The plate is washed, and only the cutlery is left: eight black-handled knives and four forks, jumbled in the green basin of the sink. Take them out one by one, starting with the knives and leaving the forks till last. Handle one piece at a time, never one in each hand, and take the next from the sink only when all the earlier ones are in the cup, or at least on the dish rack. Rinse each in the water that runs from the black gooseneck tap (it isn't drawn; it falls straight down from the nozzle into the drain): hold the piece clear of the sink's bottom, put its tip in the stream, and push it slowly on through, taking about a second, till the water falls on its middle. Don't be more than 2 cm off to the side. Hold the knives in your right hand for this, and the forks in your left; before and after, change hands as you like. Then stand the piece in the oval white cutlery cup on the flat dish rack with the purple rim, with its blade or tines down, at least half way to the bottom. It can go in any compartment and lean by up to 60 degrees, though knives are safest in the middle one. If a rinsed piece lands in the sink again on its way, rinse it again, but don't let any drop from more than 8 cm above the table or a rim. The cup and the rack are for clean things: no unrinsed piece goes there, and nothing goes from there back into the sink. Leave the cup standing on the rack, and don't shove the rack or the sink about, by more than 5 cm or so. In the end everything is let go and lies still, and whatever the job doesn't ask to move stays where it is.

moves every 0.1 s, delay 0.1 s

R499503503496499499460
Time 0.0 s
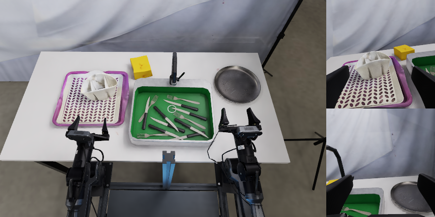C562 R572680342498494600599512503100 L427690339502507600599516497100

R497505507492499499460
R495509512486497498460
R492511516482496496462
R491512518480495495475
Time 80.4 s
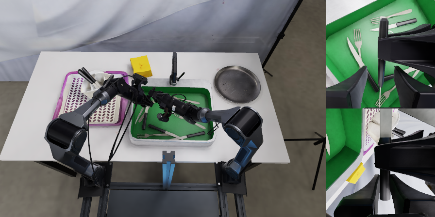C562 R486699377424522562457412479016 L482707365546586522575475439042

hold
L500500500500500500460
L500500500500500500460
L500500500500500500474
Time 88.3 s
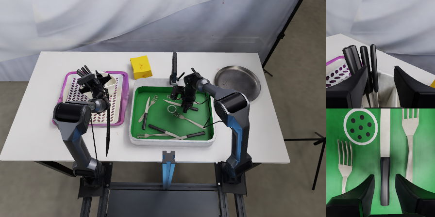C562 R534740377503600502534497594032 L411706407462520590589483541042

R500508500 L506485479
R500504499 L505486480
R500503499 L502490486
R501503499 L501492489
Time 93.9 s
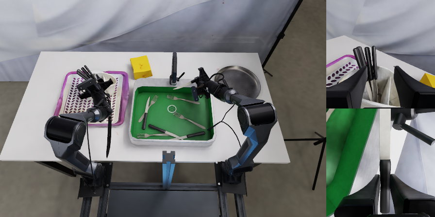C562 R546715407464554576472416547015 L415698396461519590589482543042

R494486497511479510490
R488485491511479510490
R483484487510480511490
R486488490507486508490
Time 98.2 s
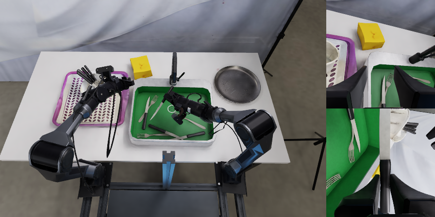C562 R503706375426533558459409499015 L458690385531560574593466487042

R470495485517483488490 L523494478489515504500
R470496484517483488490 L522494478488515504500
R471497484518483488490 L521494477488515505500
R471497484518484488490 L521496477487515505500
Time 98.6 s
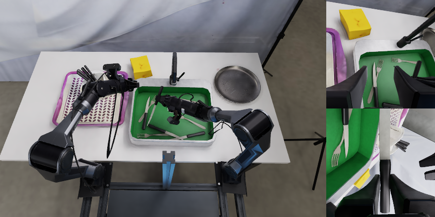C562 R493702371419531550452416473015 L467687378541569560591467475042

R471496484519484489490 L521500476487514505500
R471496483519485489490 L521502477486514505500
R480499488513490492490 L522508480487512505500
R490502493507494494490 L523513484488511505500
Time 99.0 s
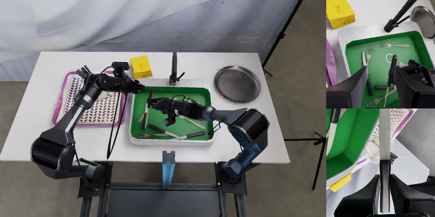C562 R483699366414529541451429449015 L474684371547577543587467464042

R497504496502498496490 L519519493492507504500
R499504498501499497490 L514521501495503503500
R500503498 L509521505497501502500
R500503498 L505514506
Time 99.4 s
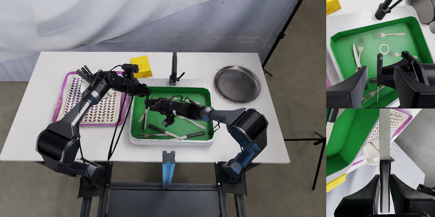C562 R481699365413530540451432445015 L481689368548582532585466459042

R500502499 L504512506
R499501498 L504512505
L504513505
L504514504
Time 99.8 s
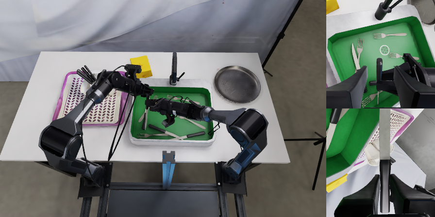C562 R481700365414531540450433445015 L483691369548582532585466459042

L504515503
L503515503
L503514502
L502511501
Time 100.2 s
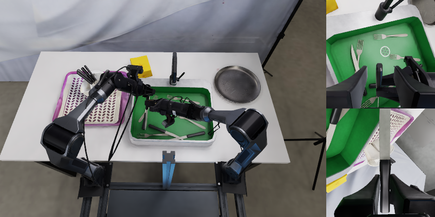C562 R481700365414531540450433445015 L484694370548582532585467459042

L501509500
L500507500
L500507500
L500507500
L500507500
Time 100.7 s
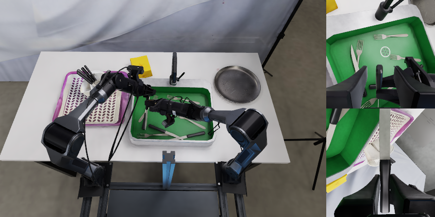C562 R481700365414531540450433445015 L484695371547582532585467459042

L499506500
L500504500
hold
hold
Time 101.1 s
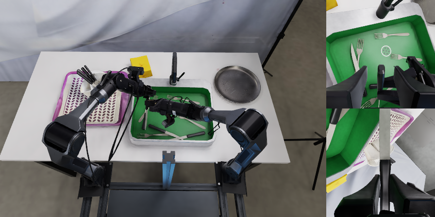C562 R481700365414531540450433445015 L484696371547582532585467460042

hold
hold
L500500500500500500460
L500500500500500500460
L500500500500500500474
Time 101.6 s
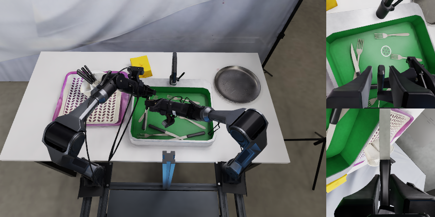C562 R481700365414531540450433445015 L484696371547582532585467460018

L499500500500500500491
L499500500500500500491
L500500500500500500491
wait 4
R500500500500500500517
R500500500500500500517
R500500500500500500513
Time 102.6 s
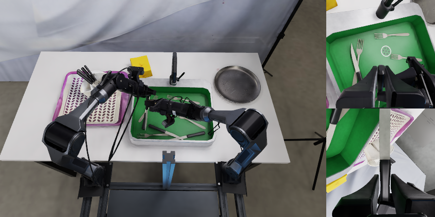C562 R481700365414531540450433445024 L484696371547582532585467460010

hold
R507498497
R513496494
R524494489498501500500
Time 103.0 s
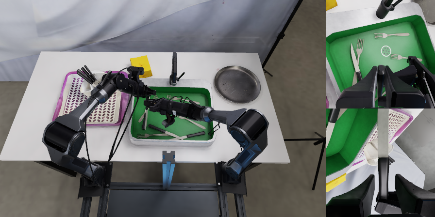C562 R482698364413530540451434443031 L484697371547582532585467460010

R533496486496502499500
R529502490489507499500 L496494498
R521510495484511499500 L493488495
R514517501479515499500 L487478496503498498491
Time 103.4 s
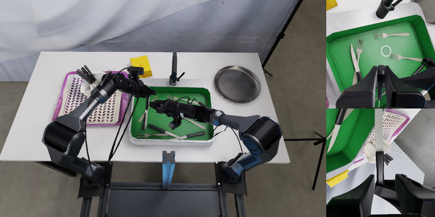C562 R489695361414532541450431447031 L484696370547583531585467460010

R510519503478516499500 L481469499507497496491
R506519503477517499500 L477469508512494494491
R504517504478518500500 L477473514515492493491
R503514505479519501500 L478478520517489492491
